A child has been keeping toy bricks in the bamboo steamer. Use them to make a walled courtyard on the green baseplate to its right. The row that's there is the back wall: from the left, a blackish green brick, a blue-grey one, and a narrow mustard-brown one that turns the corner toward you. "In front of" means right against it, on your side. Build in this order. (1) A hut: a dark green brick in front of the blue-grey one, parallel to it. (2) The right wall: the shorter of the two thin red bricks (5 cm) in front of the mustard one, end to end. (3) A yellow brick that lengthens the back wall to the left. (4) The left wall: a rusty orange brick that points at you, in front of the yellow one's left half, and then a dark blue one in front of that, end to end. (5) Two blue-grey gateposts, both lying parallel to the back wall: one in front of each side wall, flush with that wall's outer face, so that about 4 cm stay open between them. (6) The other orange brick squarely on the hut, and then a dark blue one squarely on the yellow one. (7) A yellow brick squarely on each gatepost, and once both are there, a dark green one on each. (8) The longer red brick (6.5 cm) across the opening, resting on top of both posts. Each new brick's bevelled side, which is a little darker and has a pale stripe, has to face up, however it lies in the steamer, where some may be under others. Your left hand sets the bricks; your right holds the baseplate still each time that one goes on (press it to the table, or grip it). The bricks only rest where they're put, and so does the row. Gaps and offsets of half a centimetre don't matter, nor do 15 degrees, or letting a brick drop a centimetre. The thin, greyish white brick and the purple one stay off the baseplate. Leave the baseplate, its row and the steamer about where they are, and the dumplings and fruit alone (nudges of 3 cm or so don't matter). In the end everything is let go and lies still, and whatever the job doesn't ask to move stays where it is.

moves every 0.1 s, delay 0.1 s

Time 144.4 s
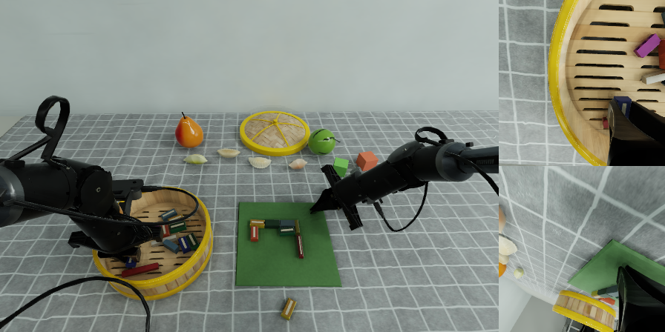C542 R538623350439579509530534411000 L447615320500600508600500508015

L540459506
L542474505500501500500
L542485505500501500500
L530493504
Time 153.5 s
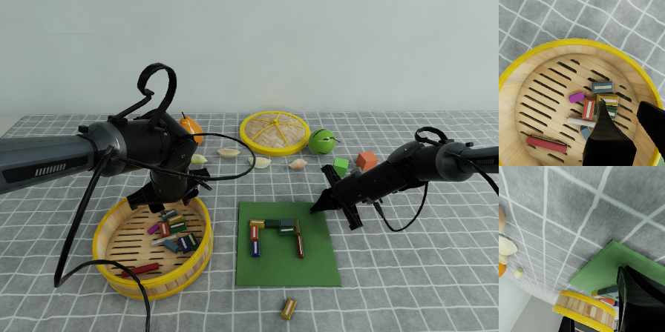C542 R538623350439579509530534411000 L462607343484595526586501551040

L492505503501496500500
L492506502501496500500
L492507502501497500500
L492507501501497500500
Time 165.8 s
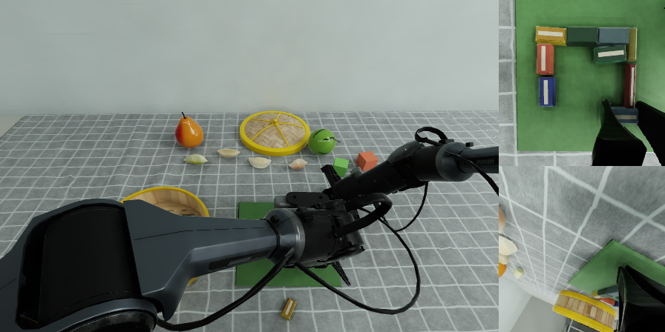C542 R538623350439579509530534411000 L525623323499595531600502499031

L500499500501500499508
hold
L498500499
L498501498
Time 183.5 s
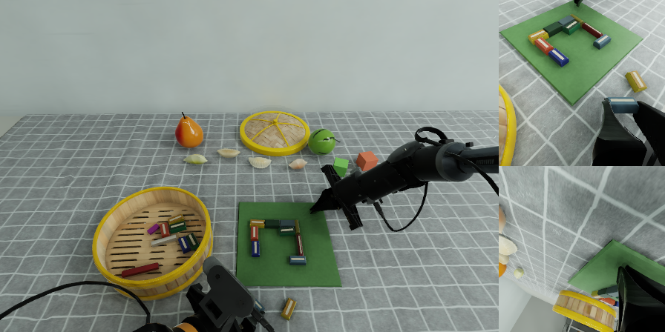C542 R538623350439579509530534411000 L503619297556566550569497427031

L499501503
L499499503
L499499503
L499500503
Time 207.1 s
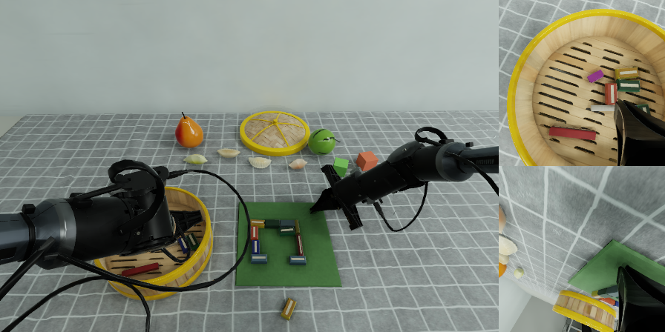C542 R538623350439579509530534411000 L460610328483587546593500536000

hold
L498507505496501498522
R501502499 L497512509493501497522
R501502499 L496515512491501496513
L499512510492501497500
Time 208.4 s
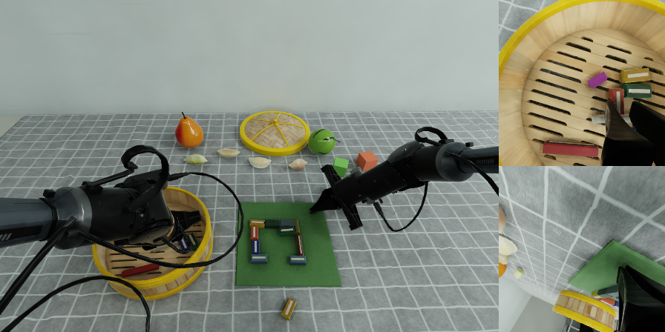C542 R538623350439579509530534411000 L459616331487591540594499534022

L499510499
L499509499
L500507499
L500506499
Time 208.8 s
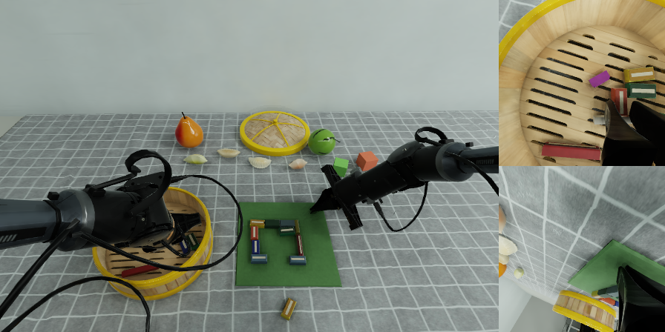C542 R538623350439579509530534411000 L459618331487591540594498535022

L500505499
L500505499
L500504500
L500503500
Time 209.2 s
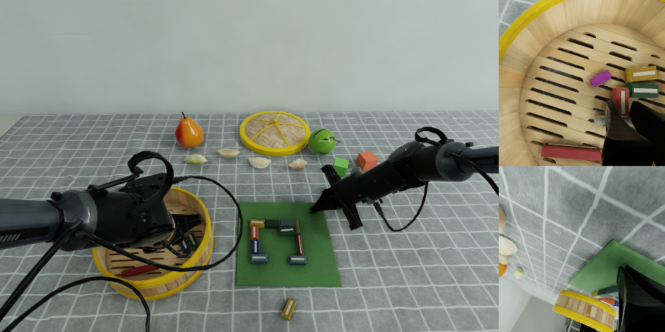C542 R538623350439579509530534411000 L459619331486591539594499535022

hold
hold
L500501500499500500495
L500501500499500500495
L500500500499500500490
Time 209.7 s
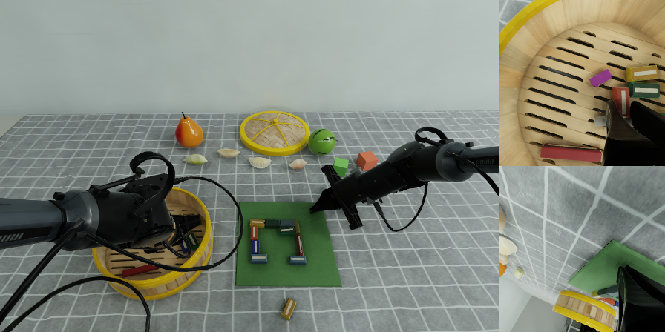C542 R538623350439579509530534411000 L459619331486591539594499535020

L499500500500499500491
L499499500500499500493
L499499500500499500495
L500499500500499500495
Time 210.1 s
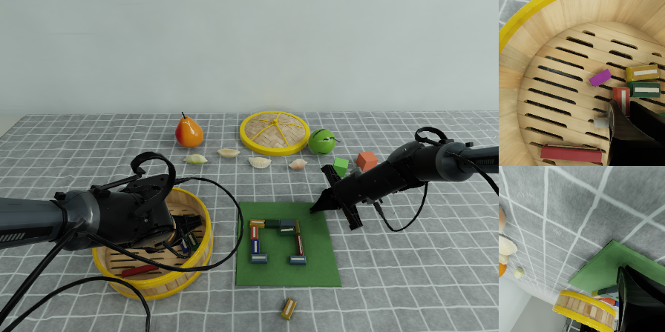C542 R538623350439579509530534411000 L459619331486591539594500534015

L500499501500499500505
hold
hold
hold
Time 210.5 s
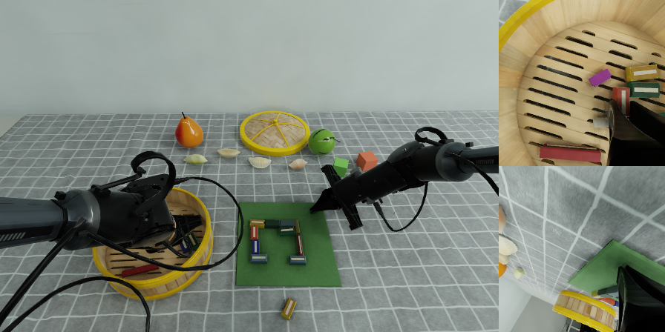C542 R538623350439579509530534411000 L459619331487591538594499534015

hold
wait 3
L501487500499503500500
L502475501498505501500
L507467501496513501500
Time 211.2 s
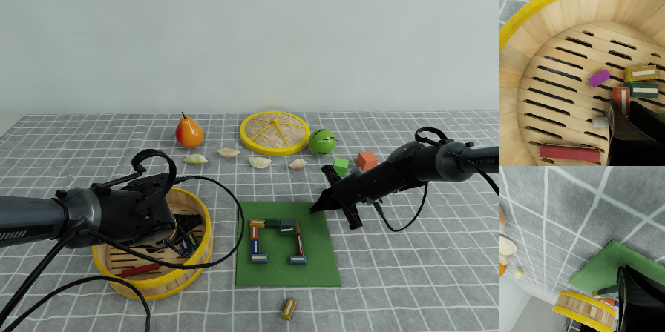C542 R538623350439579509530534411000 L459618331486592537594500534015

L510464502495519501500
L515467502494523501500
L519470501494525501500
L524476501494525501500
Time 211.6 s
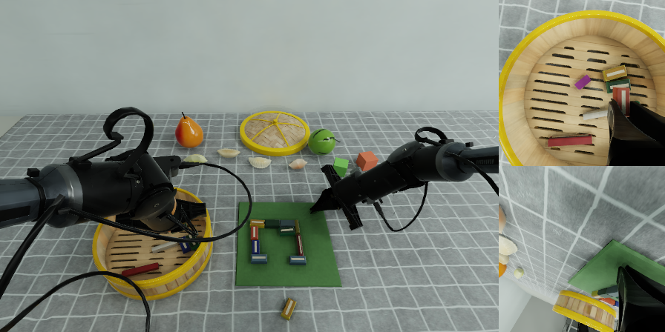C542 R538623350439579509530534411000 L464609332492594533599503515015

L527480502495526501500
L529485502496526500500
L531491502496526500500
L534495502496527500500
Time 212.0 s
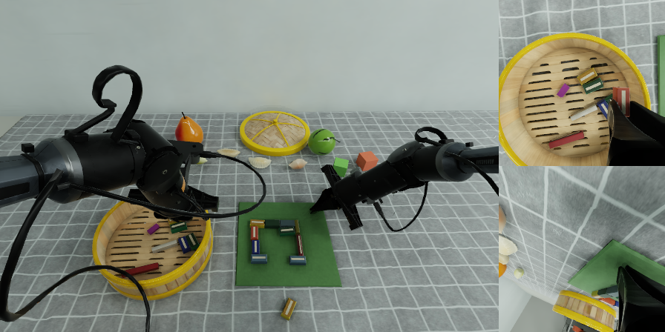C542 R538623350439579509530534411000 L471603333499596528599504488015

L535496502496527500500
L535497502497527499500
L535497501497527498500
L535498501498527498500
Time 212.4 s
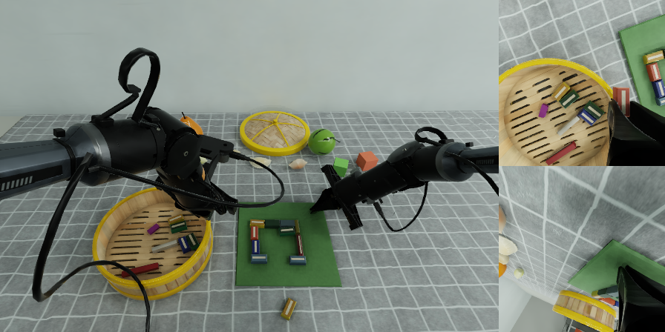C542 R538623350439579509530534411000 L482602334507597522592502461015

L536498501499527498500
L536500501500527497500
L536500502500527497500
L535501502501527496500
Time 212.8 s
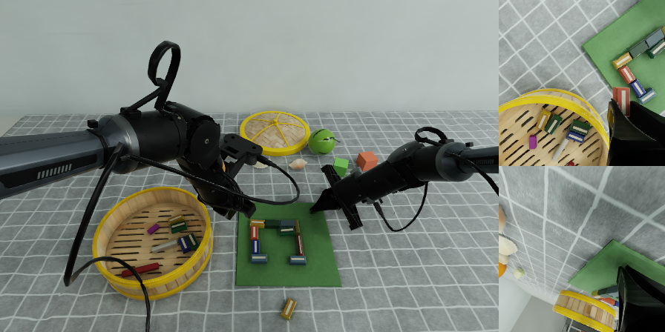C542 R538623350439579509530534411000 L493603335515597517577499436015

L535502502501527496500
L535504501502526496500
L535505501502526495500
L534508500503526495500
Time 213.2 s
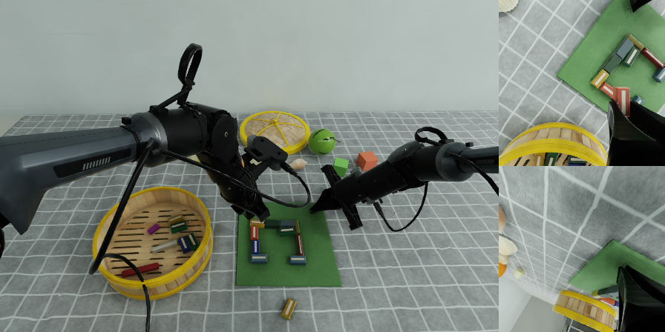C542 R538623350439579509530534411000 L503605336523597511556496417015

L533510501504527494500
L530512501504525494500
L526511503505521493500
L522508503505517493500
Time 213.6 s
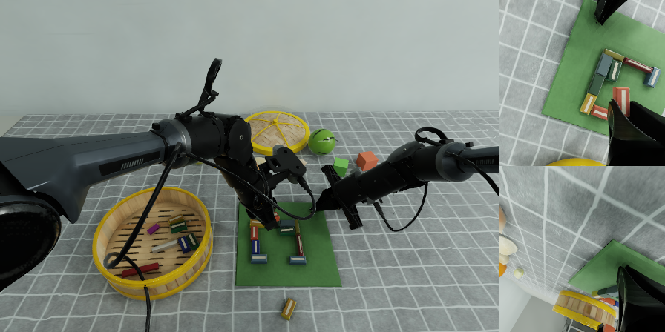C542 R538623350439579509530534411000 L512610335529596504531495405015

L516503504505511495500
L513502504505509495500
L512501504504508496500
L512502504504508496500
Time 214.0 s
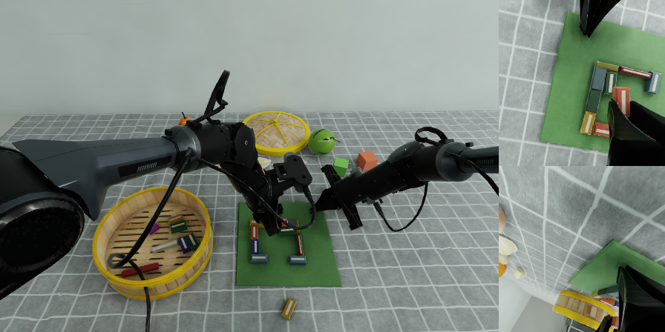C542 R538623350439579509530534411000 L516613335534594502517496402015

L511502504504507496500
L511502504504507496500
L511502504504507496500
L509501504504506496500
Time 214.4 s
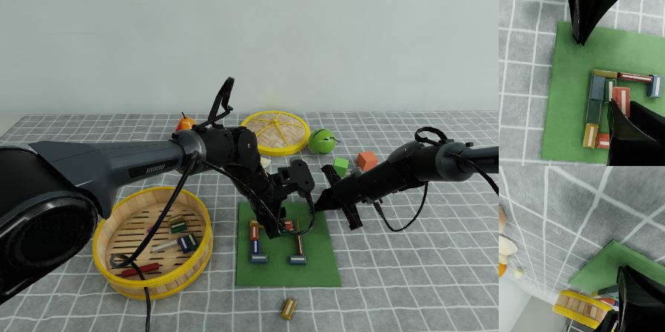C542 R538623350439579509530534411000 L518615335536593500509497400015

L507498504503503497500
R501502499 L505496504503501497500
L504496504502500498500
L503496504502500498500
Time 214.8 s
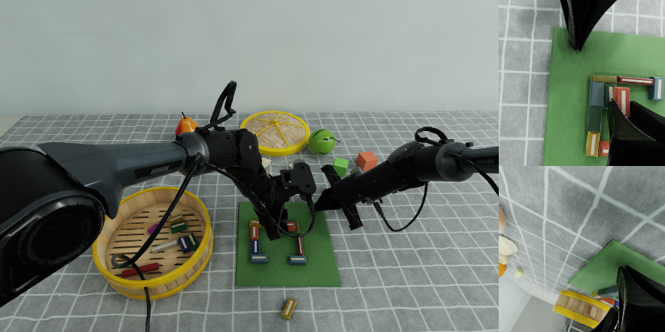C542 R538623350439579509530534411000 L519616335537593499505497400015

L503496504
L502496504
L502497503
R500502499 L501498502
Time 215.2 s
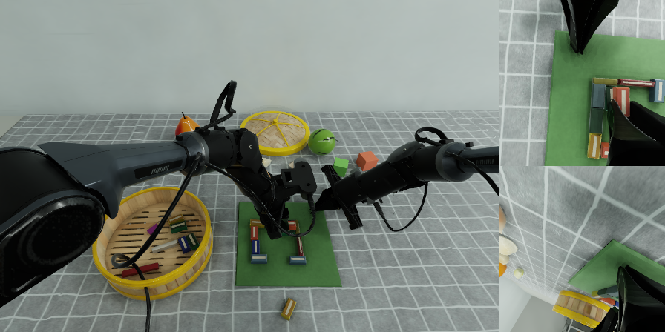C542 R538623350439579509530534411000 L520616336539592500504498400015

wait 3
R501502499 L499502500500500502500
L499505501501499505500
L498509501501499507500
L498509499500500506500
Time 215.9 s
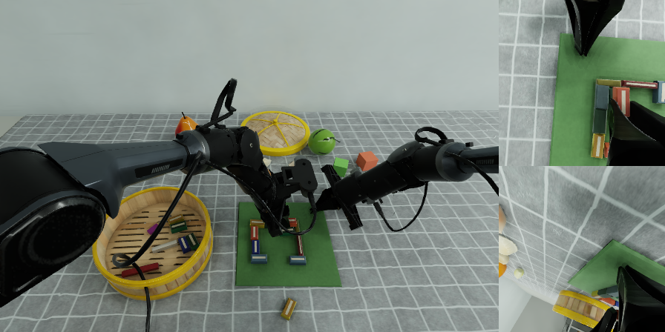C542 R538623350439579509530534411000 L520615337538593502505501400015

L499511496499501504500
L499511496498501503500
L499510495
L499509495
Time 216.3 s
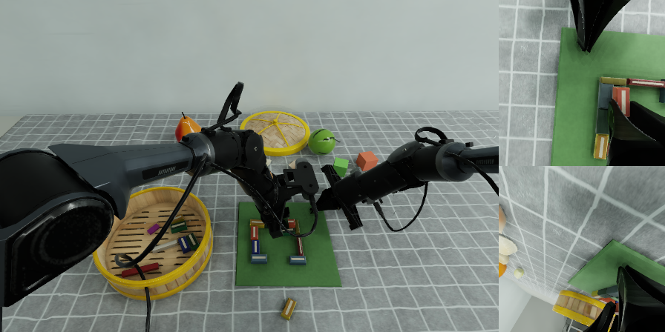C542 R538623350439579509530534411000 L520618338535594503506501400015

L499506496
L499505496
L500505496
L499505496
L500504496
L499503497
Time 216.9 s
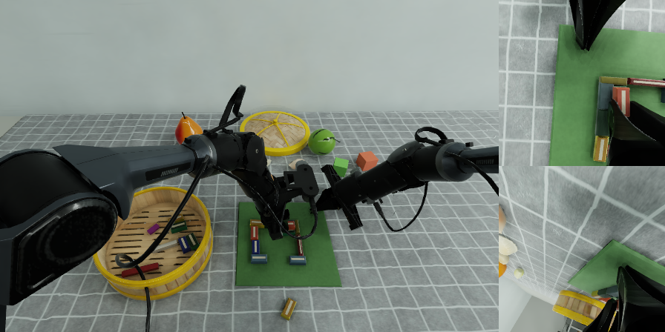C542 R538623350439579509530534411000 L520619337534594502505501400015

L499502497
R500502499 L499502498
L499501498
L499501498
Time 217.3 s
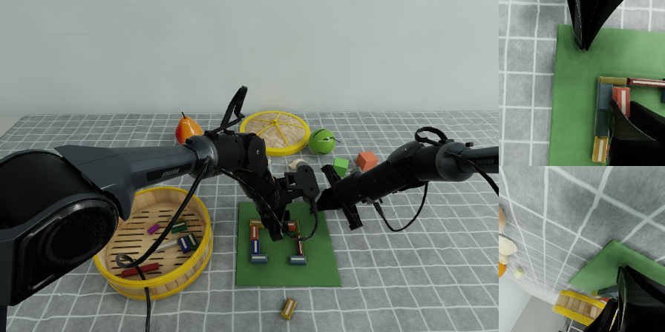C542 R538623350439579509530534411000 L520619337534594502505501400015

L499501499
L499501499
L499501499
hold
L499501499500500500525
R501502499 L500501500500500500525
R501502499 L500500500500500500515
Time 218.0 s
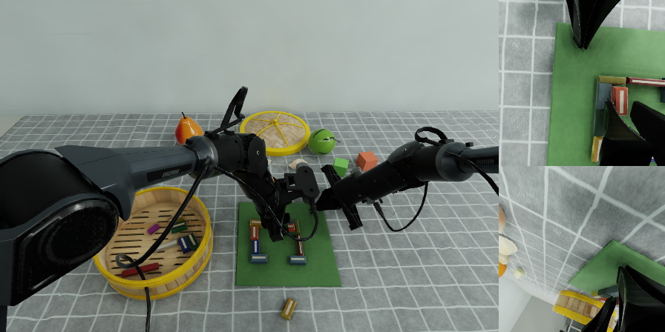C542 R538623350439579509530534411000 L520619337533594501505500400031

hold
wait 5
R500502499 L495486500500498500500
L490474499500497501500
L472462495499492502500
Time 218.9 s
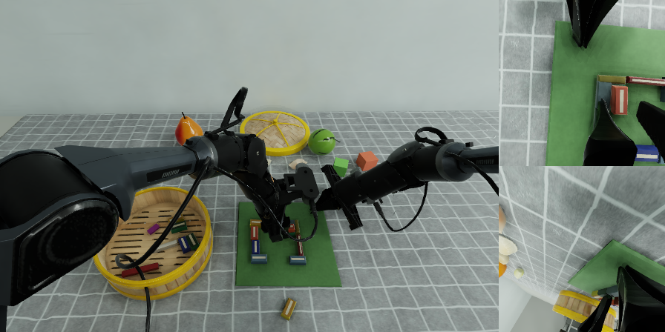C542 R538623350439579509530534411000 L519619336533595501506500400039

R501502499 L456454493499488504500
R501502499 L449465492499487504500
L448479491498487505500
L451490490498488505500
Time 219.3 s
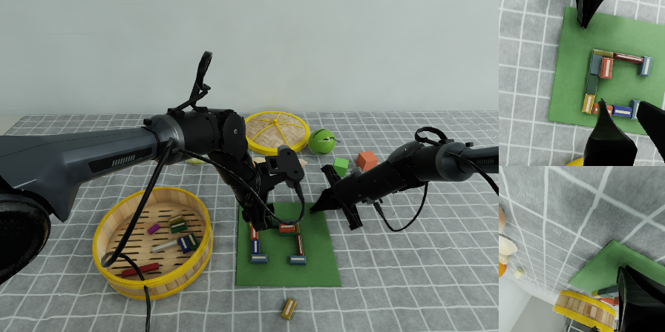C542 R538623350439579509530534411000 L508607334529596503516499401039

L465494493498492503500
L466496493499492503500
L462497492499491503500
L456498490499490504500
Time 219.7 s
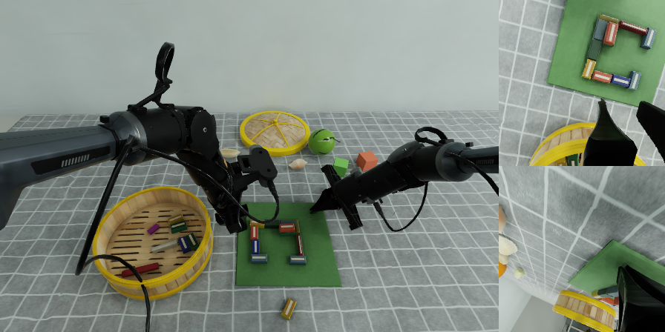C542 R538623350439579509530534411000 L497605332525597504524497403039

L466497495500492503500
L466499495501492502500
L464500494501491502500
L462501493501491503500
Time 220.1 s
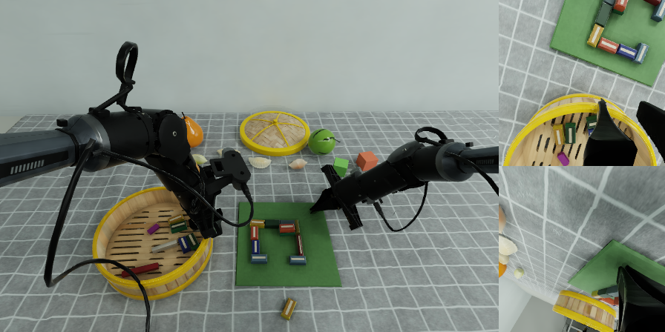C542 R538623350439579509530534411000 L484605328520598504534497406039

L467501496502492502500
L474503498502493502500
L480506500502494501500
L484506501502495501500
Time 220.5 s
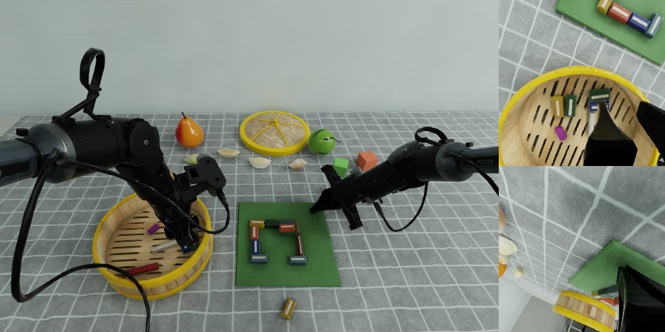C542 R538623350439579509530534411000 L474607326516599504541497409039

L487505501502495500500
L489504502503496500500
L490503502503496500500
L490503502503497500500
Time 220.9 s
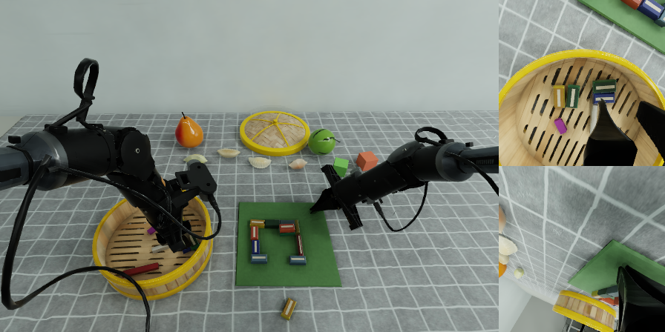C542 R538623350439579509530534411000 L470609325515599505545497411039

L490503502502497501500
L491502502502497501500
L494501502502498500500
R500502499 L496499502
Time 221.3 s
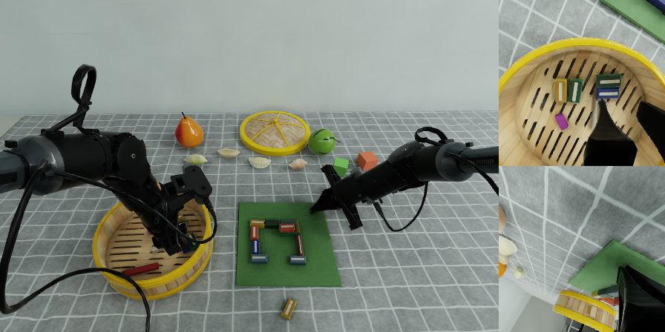C542 R538623350439579509530534411000 L468611325514599505547498412039

L497498503
L498498503
R501502499 L498498503
L499498502
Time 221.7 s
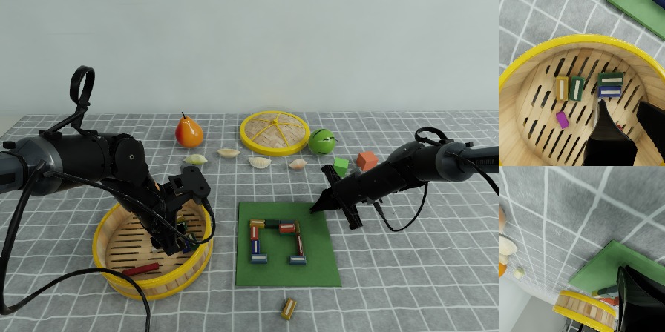C542 R538623350439579509530534411000 L467611325514599506547499412039

hold
hold
hold
hold
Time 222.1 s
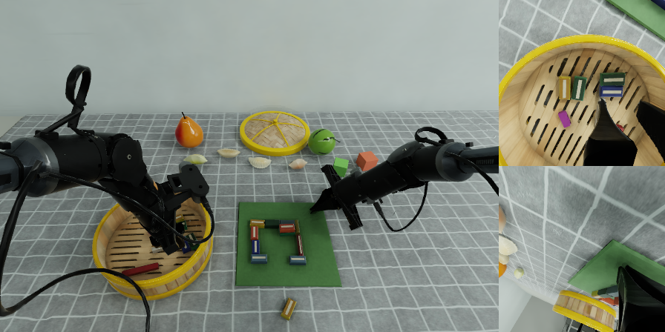C542 R538623350439579509530534411000 L467611325514599507548500412039

R500502499 L500508501
L500514502
R501502499 L500515502500500501500
R501502499 L501517502
R501502499 L502516501
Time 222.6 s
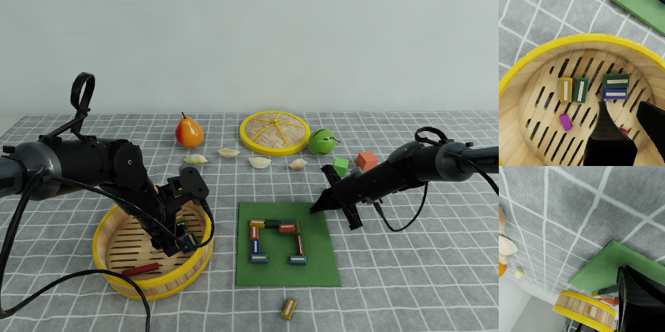C542 R538623350439579509530534411000 L467613326514599509548501412039

L501516501
L501514500
L501514499
L502514499
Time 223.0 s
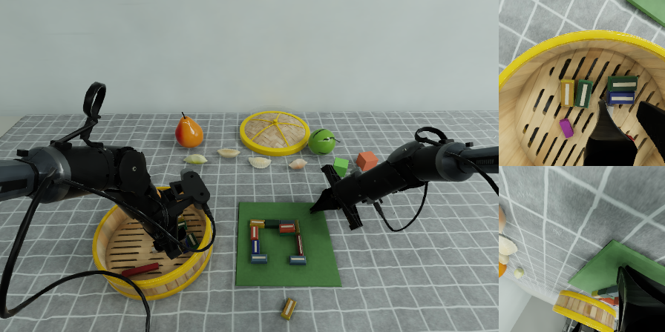C542 R538623350439579509530534411000 L467616327514599509549501413039

L502514499
L502511499
L503508498
R500502499 L502507498
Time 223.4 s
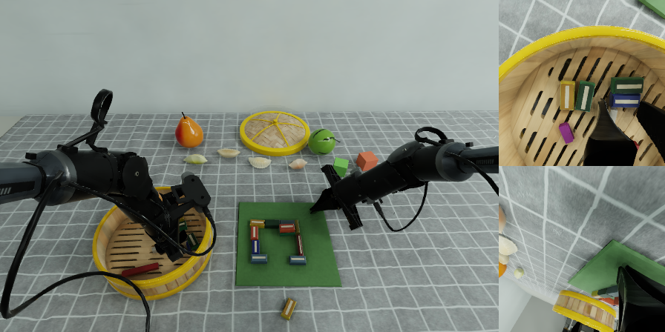C542 R538623350439579509530534411000 L467618327514599509549502413039

L502507498
L502507498
L502506498
L502506498
R501502499 L502506498
R501502499 L502506497
L503502496
L504498495
L504499495
L503501495
R500502499 L502503496
L502505497
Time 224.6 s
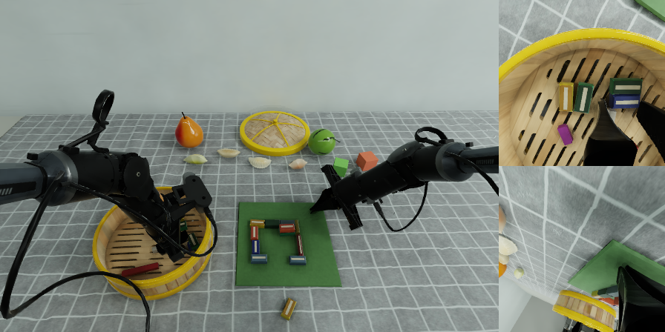C542 R538623350439579509530534411000 L467619327514599509549501413039

L502506497
L501506497
L501506497
L502506497
L502506497
L501506497
L501506497
L501506497
R501502499 L501506497
R501502499 L501506497
L501499498499500500507
L500493500500500500507
L501493497
L502493494498500500500
L502495495
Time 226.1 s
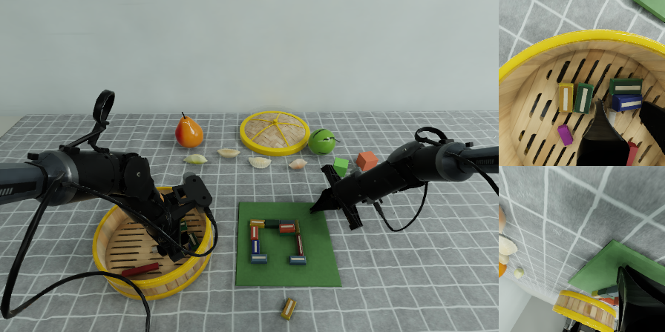C542 R538623350439579509530534411000 L468619327514599509548501413045

L501497496
L500500498
R501502499 L500503498
L500504498
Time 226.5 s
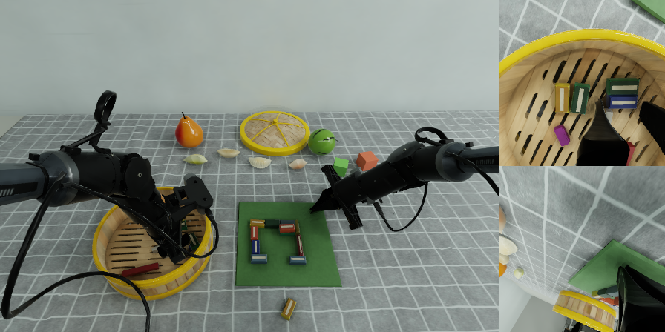C542 R538623350439579509530534411000 L468619326514599508548500412045

L501504500
L501502501
hold
hold
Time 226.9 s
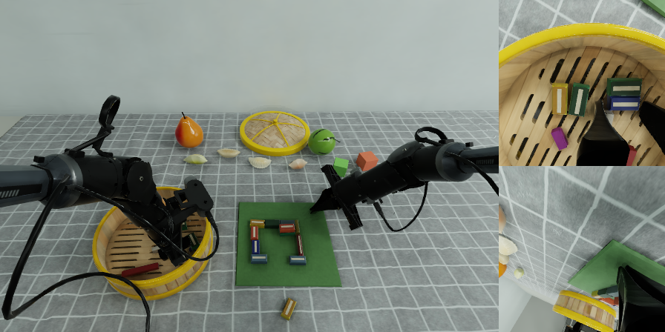C542 R538623350439579509530534411000 L468620326514599508549500413045

R500502499
hold
R500502499
R501502499
R501502499
L500499500500500500495
R500502499 L500499500500500500495
L500499500500500500490
L500499500500501500490
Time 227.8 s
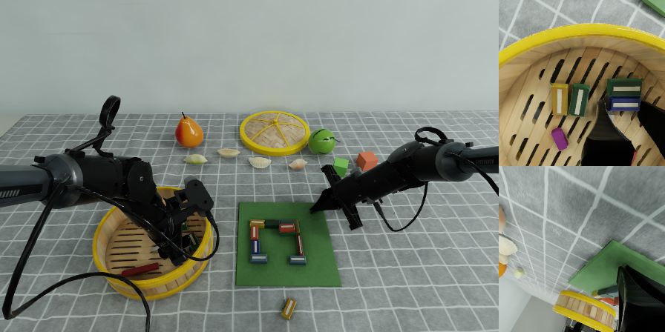C542 R538623350439579509530534411000 L468621326514599508549500413039

L500499499500501500490
R501501499 L500499500500500500490
L500499500500500500490
L500499500500500500495
